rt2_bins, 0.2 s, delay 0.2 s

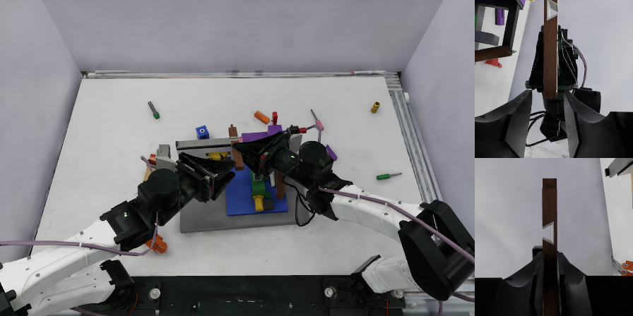R 291 3 242, 62 78 -9, -20 4 -98, 14. L 226 31 254, 77 -60 -23, 21 -10 97, 35. Camera -168 9 954, 52 0 -86, -1 -100 0

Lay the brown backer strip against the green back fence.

0 128 128 128 128 128 128 255 131 126 127 129 127 129 153
